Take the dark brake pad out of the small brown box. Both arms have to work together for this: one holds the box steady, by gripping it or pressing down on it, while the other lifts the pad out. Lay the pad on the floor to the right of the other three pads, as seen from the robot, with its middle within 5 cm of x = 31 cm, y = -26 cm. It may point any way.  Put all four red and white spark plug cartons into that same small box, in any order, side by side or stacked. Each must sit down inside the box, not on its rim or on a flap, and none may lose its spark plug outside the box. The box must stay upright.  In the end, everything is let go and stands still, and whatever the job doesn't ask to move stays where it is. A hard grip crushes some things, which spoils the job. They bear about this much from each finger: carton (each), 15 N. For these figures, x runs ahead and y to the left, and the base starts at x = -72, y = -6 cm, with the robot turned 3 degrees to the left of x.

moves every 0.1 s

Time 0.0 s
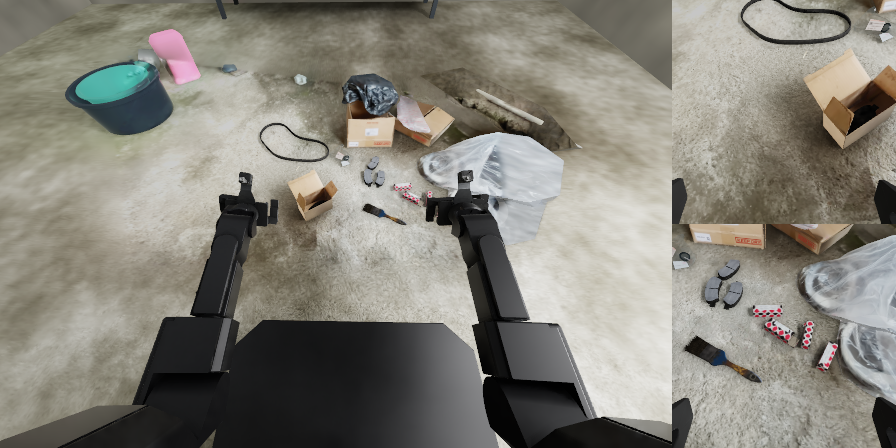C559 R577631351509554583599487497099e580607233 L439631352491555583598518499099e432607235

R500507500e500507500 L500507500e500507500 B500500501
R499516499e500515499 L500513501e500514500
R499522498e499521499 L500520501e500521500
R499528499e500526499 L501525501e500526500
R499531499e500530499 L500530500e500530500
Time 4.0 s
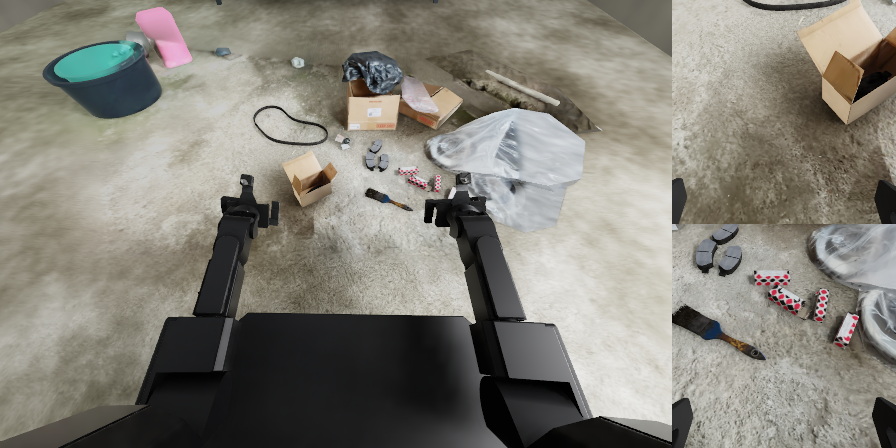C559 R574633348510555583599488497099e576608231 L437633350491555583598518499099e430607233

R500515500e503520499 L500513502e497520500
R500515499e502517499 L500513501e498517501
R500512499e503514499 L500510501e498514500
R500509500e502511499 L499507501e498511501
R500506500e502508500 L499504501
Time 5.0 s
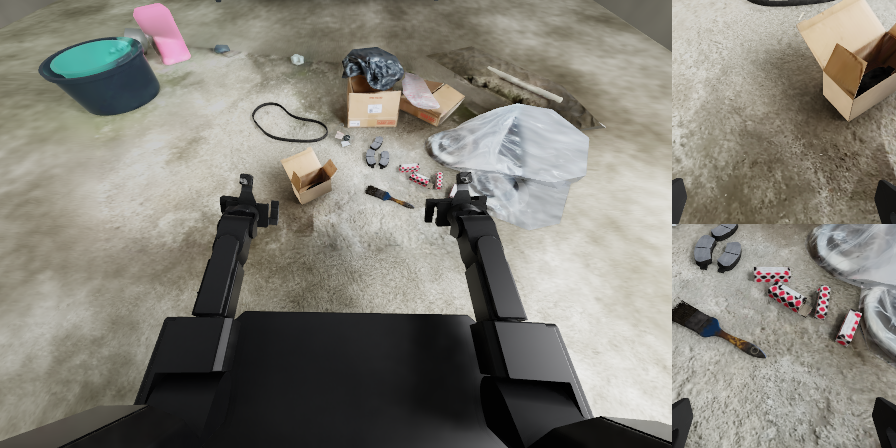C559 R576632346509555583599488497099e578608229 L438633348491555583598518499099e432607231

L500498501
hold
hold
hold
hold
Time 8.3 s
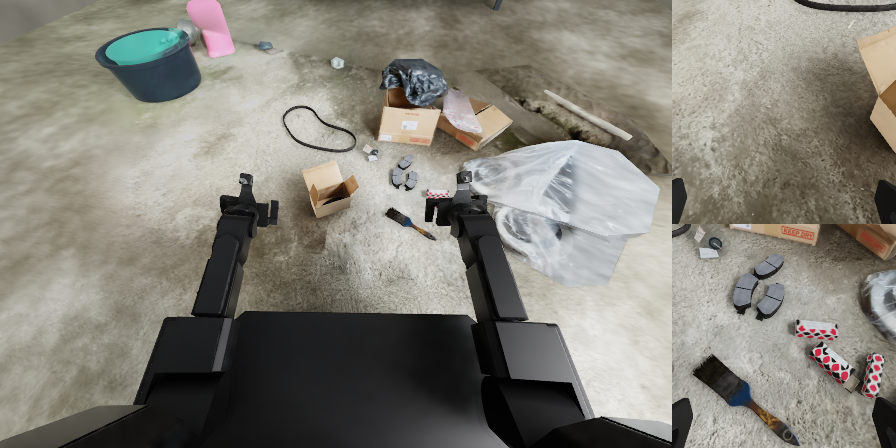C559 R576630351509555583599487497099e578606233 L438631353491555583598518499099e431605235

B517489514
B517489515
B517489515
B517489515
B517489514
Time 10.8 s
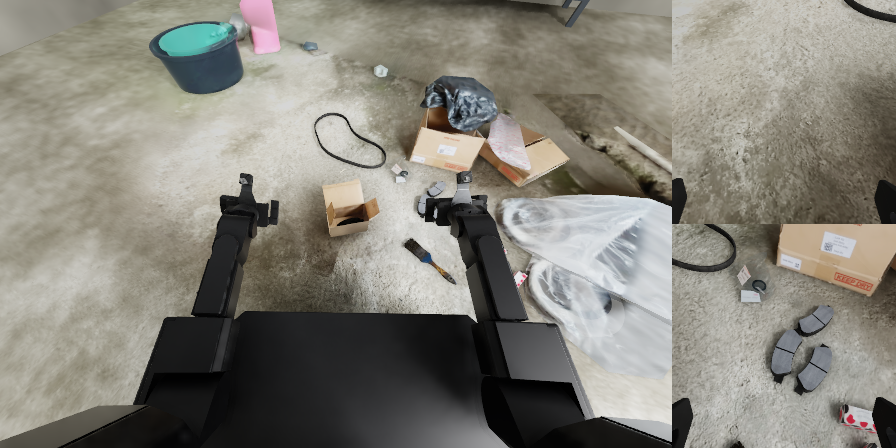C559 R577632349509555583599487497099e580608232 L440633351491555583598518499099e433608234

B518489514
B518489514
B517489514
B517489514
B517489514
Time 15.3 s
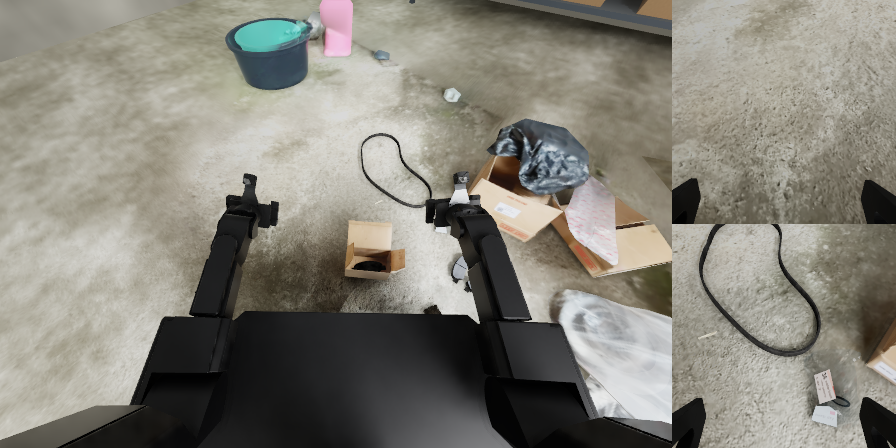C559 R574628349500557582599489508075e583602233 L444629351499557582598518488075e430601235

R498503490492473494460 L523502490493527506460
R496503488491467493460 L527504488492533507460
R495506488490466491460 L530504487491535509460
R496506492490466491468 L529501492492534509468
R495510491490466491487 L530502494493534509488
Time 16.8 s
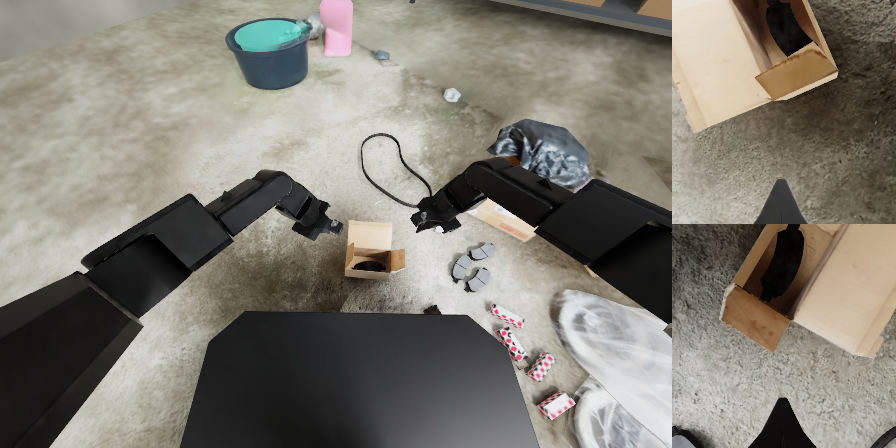C559 R556639329468594493451490587000e611561282 L494639329539592500444524421000e421571287

R494512487506463485500 L535514488506536512500
R489515485506463489500 L536515489508535510500
R485517484507462490500 L535518488509535510500
R479518484508462491500 L533520488510535509500
R477518485509462492500 L533520489510535508500
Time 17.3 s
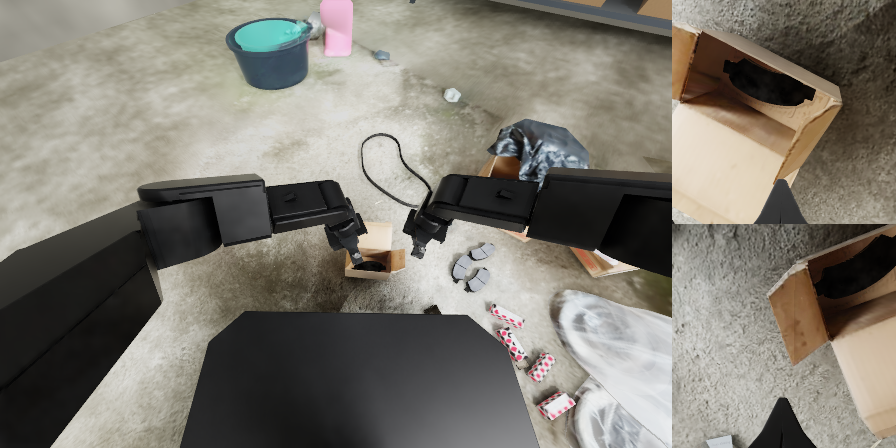C559 R554647324494600495408496539000e604552294 L512647321524597496405522476000e441561303

R482515487507470494500 L525517493509528507500
R486511489505477495500 L518513497508521506500
R492504496503487497500 L507507502504510504500
R493500500501495499500 L500502506502502502500
R494498504 L498500509
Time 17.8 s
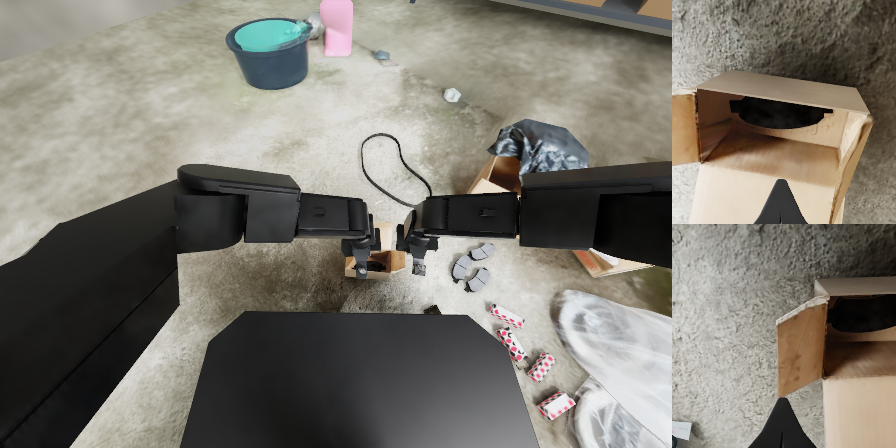C559 R551651319501600499401501514000e598551298 L519652317518598497402518502000e453558307

R494498503 L499499508
R494498503 L498499507
R493498503 L498499507
R495499503 L499499506
R498500501 L499500504
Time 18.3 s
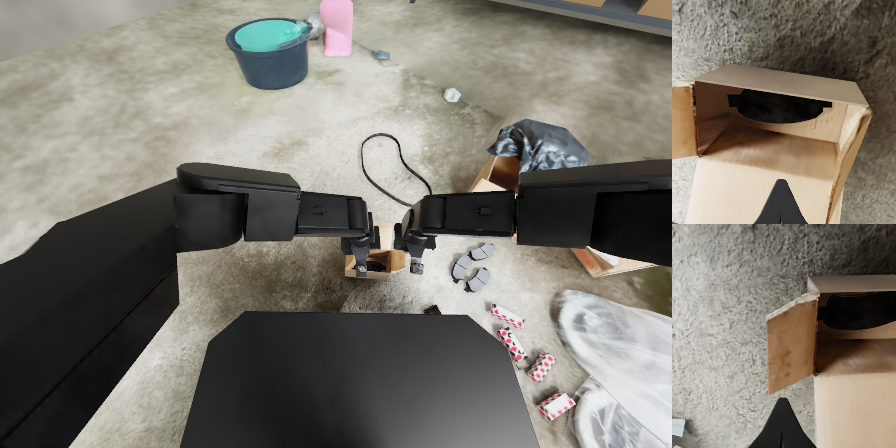C559 R549651320500600500401500513000e597551298 L518652319517598498402517502000e453558307

hold
hold
hold
L500515502500501500500
L500530503
L497532499
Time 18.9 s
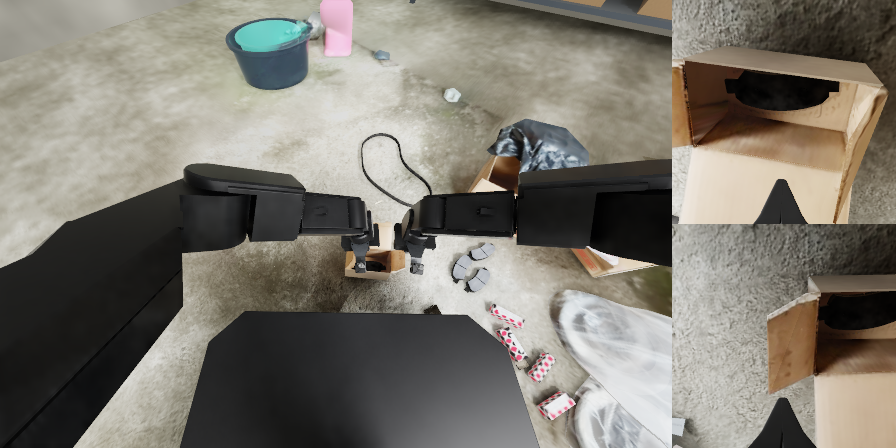C559 R549651320500600500401500512000e597551298 L519656323519598501402519503000e455559306

L486524490498500502500
L478514491
L468506495498500500500
L461502494498500499500
L464502492498501493500
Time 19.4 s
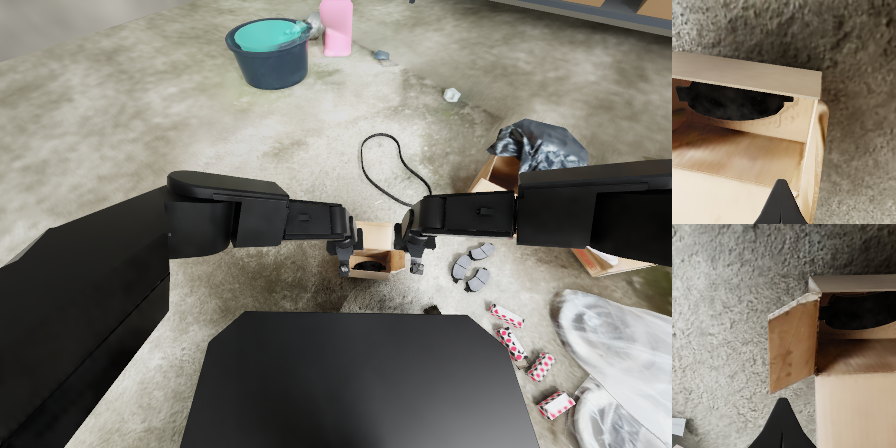C559 R549651320500600500401500512000e597551298 L507660323521598500402521503000e447561304

L467503494499501488500
L471508493498500486500
L478513489497500484500
R489505501 L485517485497499483500
R478510502499499499500 L484519487497498484500
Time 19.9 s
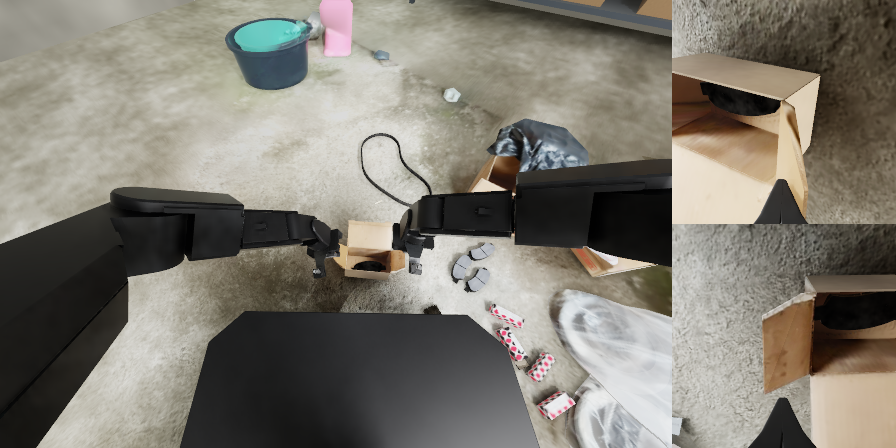C559 R546651321500600501401500511000e595552299 L500661322550586498414550506000e430563299

R470515504499499498500 L492514487497498485500
R475518504500500497500 L503509486498498486500
R492515500499502497500 L506506486498499491500
R498517500499502496500 L508505485497499492500
R498518503500502496500 L511502487498499490500
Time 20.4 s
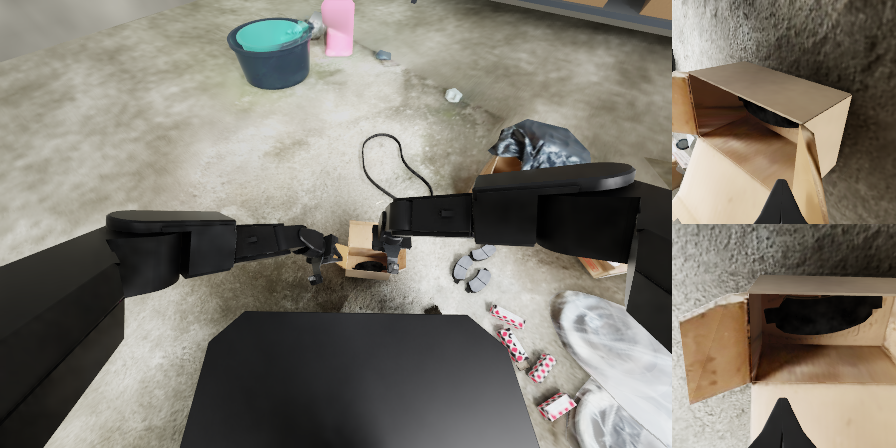C559 R535656323503600501400503509000e583556302 L503662319568573498427568505000e426568293

R493519501500502496500 L511504485498498491500
R496514498499502498500 L506507486497499495500
R502513500500502497500 L503510490497499498500
R506513502500502496500 L503510494
R502514500500502497500 L505511492498500498500
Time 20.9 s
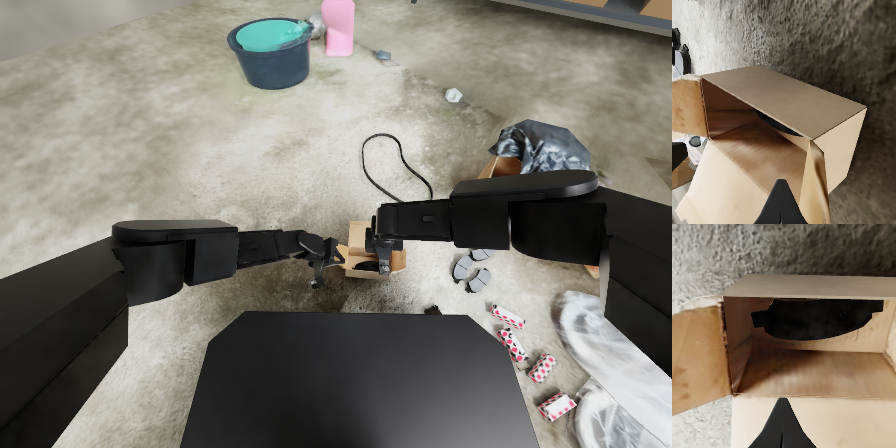C559 R532661323506600501401506510000e576559302 L505663317573569498431573504000e427571291

R500513498 L505511489
R502512498 L502513491
R503512500500501498500 L502511491
R503512501500501497500 L503510492498499499500
R503509499 L504508490
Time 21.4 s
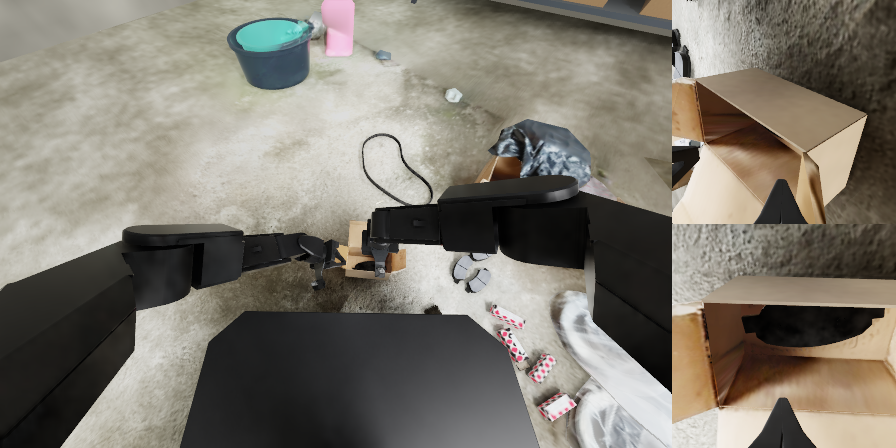C559 R531664323508600502401508510000e572562302 L505666317573568498432573503000e429573290

R504507498 L503507490
R506505499 L503505491
R506505499 L503505491
R506505499 L503505491
R506505499 L503504493
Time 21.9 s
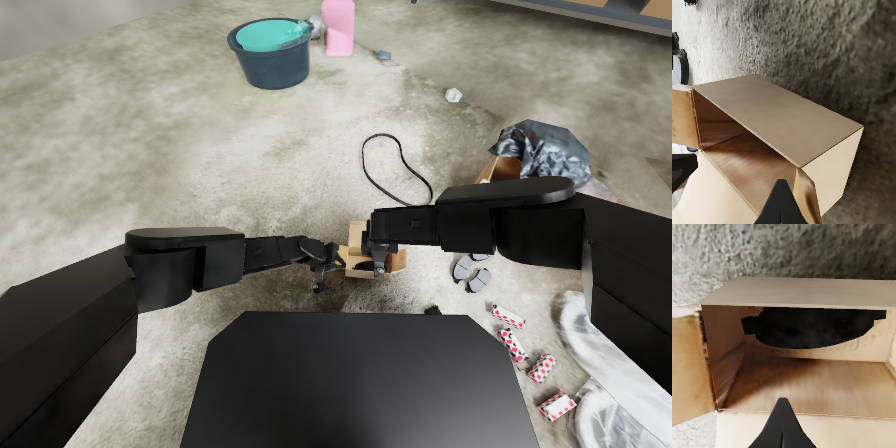C559 R531665323509600502401508510000e572562301 L506667315574568497432574502000e430574290

R504504498 L502502497
R502502499
hold
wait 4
R504507500503501496500 L501502498
R508514500506501491500 L502504497
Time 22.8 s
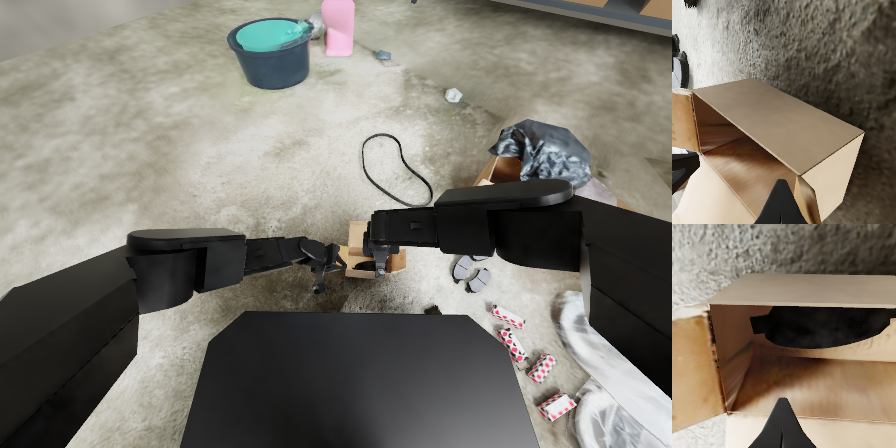C559 R533667324513599505402513512000e570564300 L506668314574567497433574502000e430575289

R508521496508501488500 L503506497
R507523495509501487500 L503507497
R509524497508502488500 L501506498
R512523500506502490500 L499505499
R511515502504502493500 L498504499
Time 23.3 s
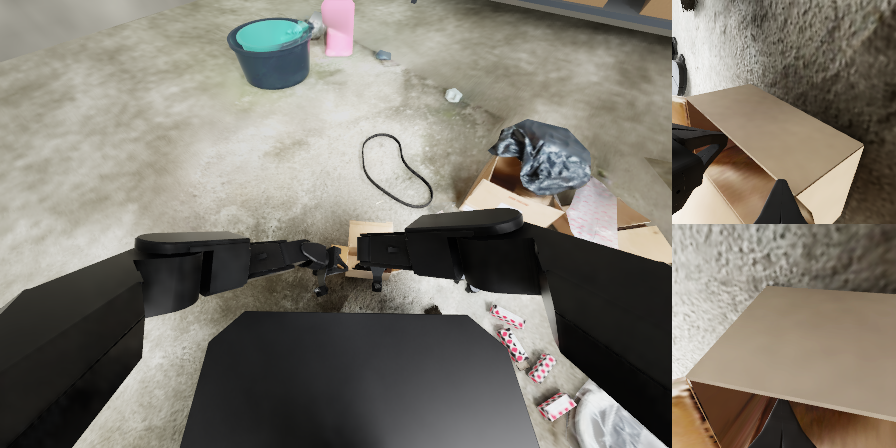C559 R538677322533593516406530517000e559573295 L507670313574567497433574502000e432577289

R511512505502501496500 L498503499
R507511506 L498504498
R506509504 L498504498
R503509501 L497505497
R501508501 L497506497
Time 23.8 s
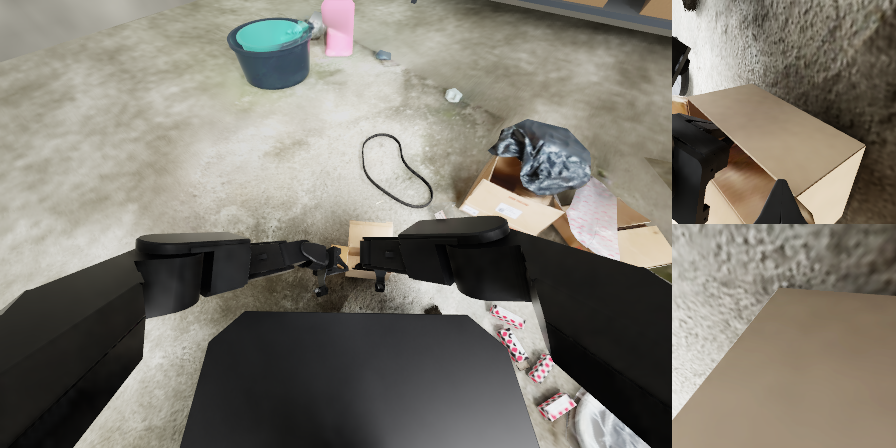C559 R541682324535592517407532518000e555575293 L507670313575566497434575502000e432577288

R500505501 L497506497
R500505501 L497506497
R499507501 L496506497
R499506500 L496506497
R498504497498500500500 L496506497
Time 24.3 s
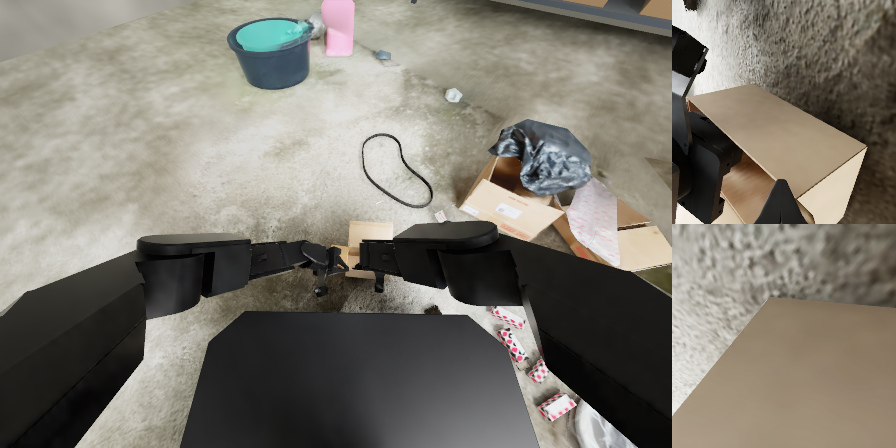C559 R541685324535592517407532518000e552577292 L507670313575566497434575502000e432577288

R499503496497500500500 L497505498
R499502497 L497505498
R499502497 L497505498
R499502497 L497505498
R499502497 L497504498
R499502497 L497505498
R499502497 L497504498
R499502497 L497505498
R499502497 L497504498
R499502497 L497505498
R499502498 L497505497
R499502497 L497505497
R499502497 L497504498
R499502497 L497504498
R495501498 L497505497
R491500498 L497505497
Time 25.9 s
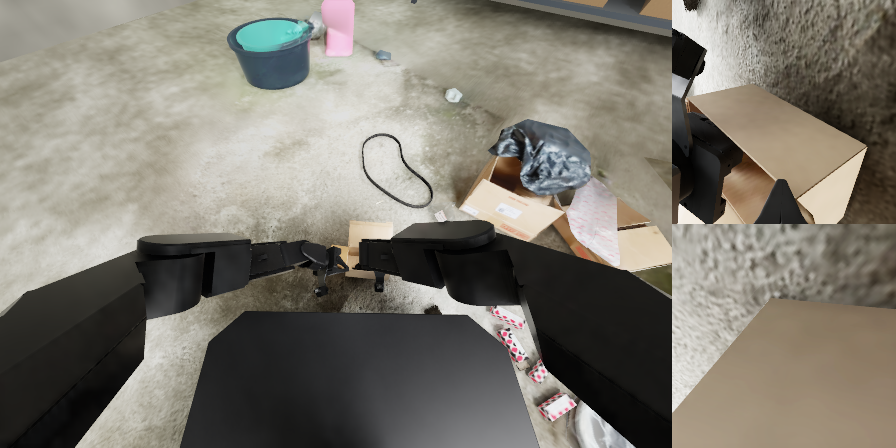C559 R542685324536592515407533518000e551577292 L507670313575566497434575502000e432577288

R487500498 L497504498
R483499499 L497504498
R479499499 L497505498
R475498499500499503500 L497504498
R471498500500498503500 L497505497
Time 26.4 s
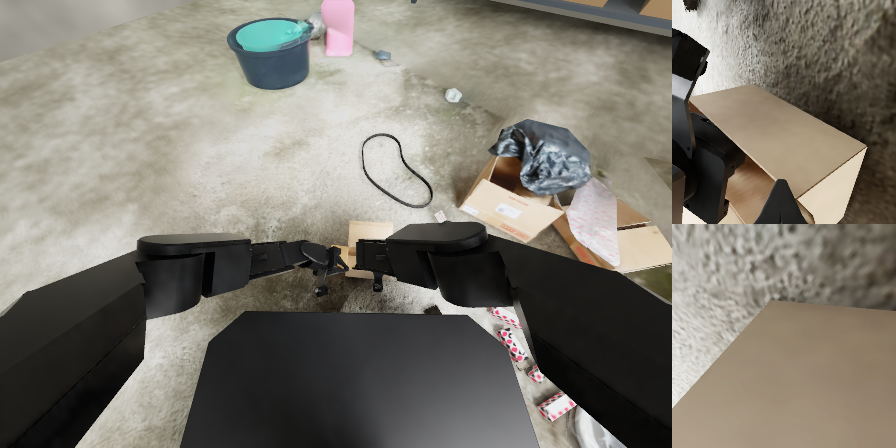C559 R541685324539591514409536519000e548577291 L507670313575566497434575502000e432577288

R469497501500498504500 L497504498
R466496501500497504500 L497505497
R463496501500497505500 L497504497
R463496501501497505500 L498504497
R471496500500497504500 L498504497
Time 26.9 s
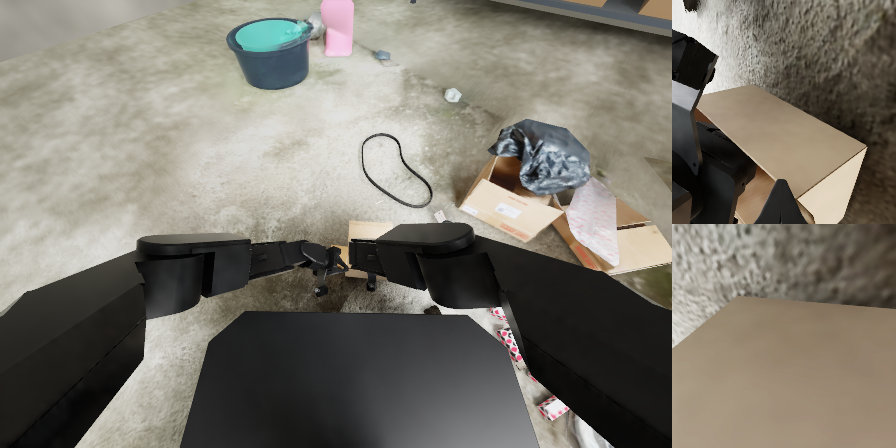C559 R537684324539591514409536519000e544576291 L507670313575566497434575502000e432577288

R484494500500498504500 L498504497
R488491500500498504500 L498504497
R489482496498499506500 L498504497
R488472495498502507500 L497504498
R492472499498507511500 L497504498
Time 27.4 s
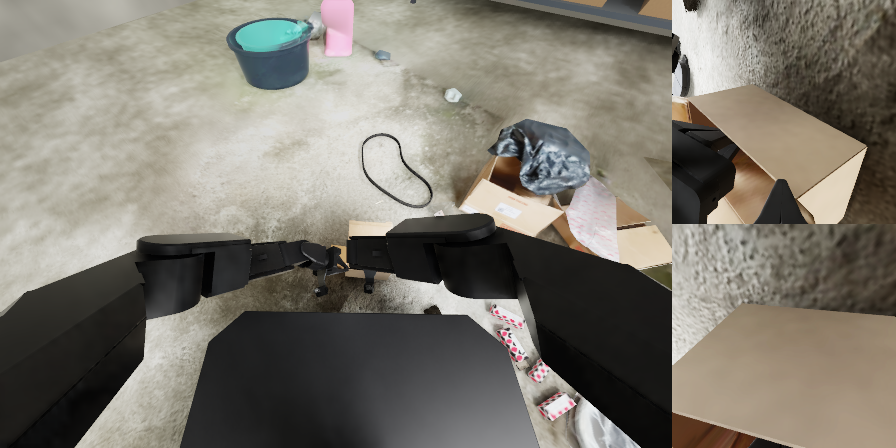C559 R533678321534593512407531519000e552574294 L507670313575566497434575502000e432577288

R497477502498512513500 L497505497
R502481503498515513500 L497504498
R501482503497515514500 L497504498
R501482504498516513500 L497504497
R502483504499516511500e535503492 L497505498
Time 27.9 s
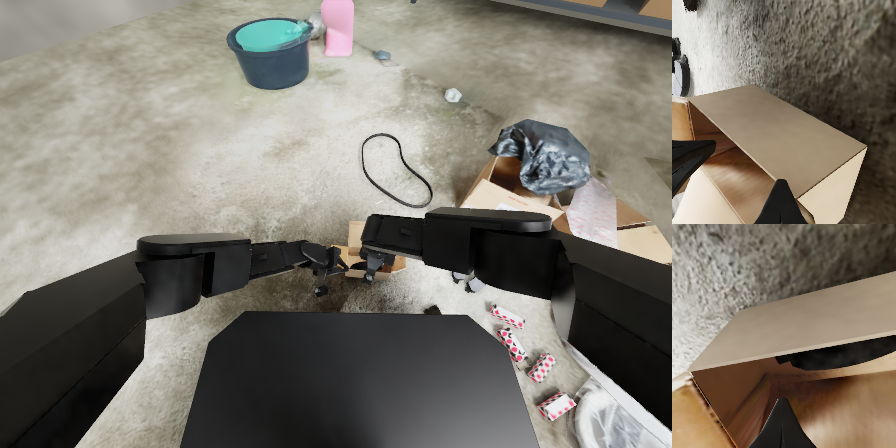C559 R533671321516599501410514542000e569573294 L507670313575566497434575502000e432577288

R501487503500517508500 L497504498
R500494498500519506500 L497504498
R498497496500520505500 L497504498
R501495501502520503500 L497504498
R501495502502520503500 L497504498
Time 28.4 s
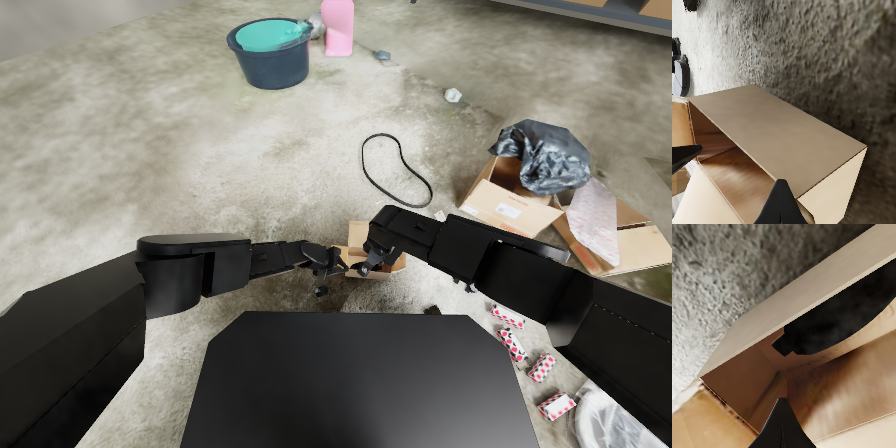C559 R535669320511599499428508569000e576580286 L507670313575566497434575502000e432577288

R498495502501520503500 L497504498
R497496502501520503500 L497504498
R492496502502520504500 L497504498
R492497500501520503500 L497505497
R495498498500520503500e494515481 L497504498
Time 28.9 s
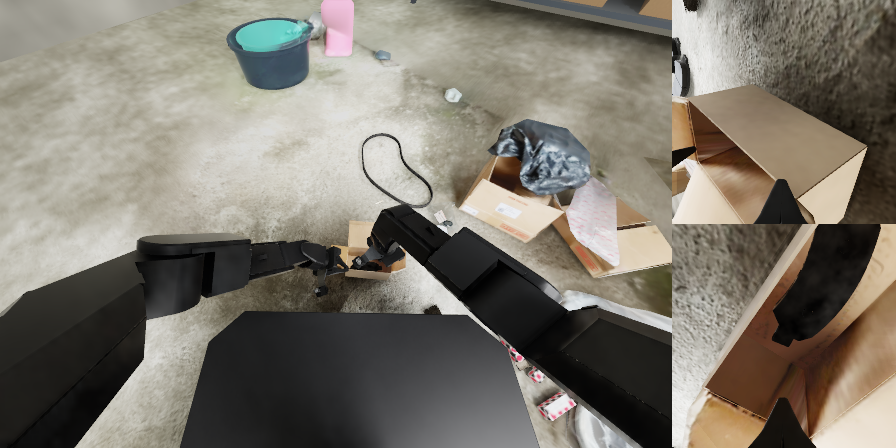C559 R535667320510600499455505589000e575589275 L507670313575566497434575502000e432577288

R495497500501521503500e494513482 L497505497
R501498504502520500500 L497504498
R497500500500520501500 L497504498
R493501498500520501500 L497504498
R491503499500518499500 L497504498
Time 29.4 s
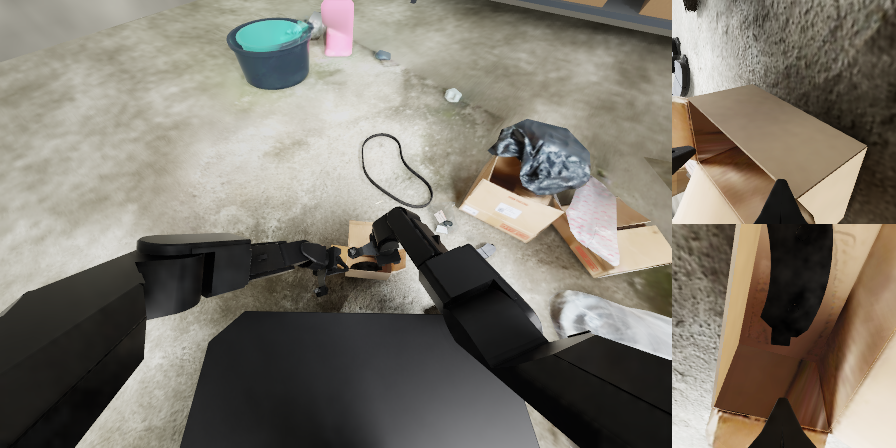C559 R535668320513599499487503599000e569596266 L507670313575566497434575502000e432577288

R493505499499515497500 L497504498
R494505499498512497500e488501501 L497504498
R495505499498511497500e491500502 L497504498
R501505501499510495500 L497504498
R497502501499507498500 L497504498
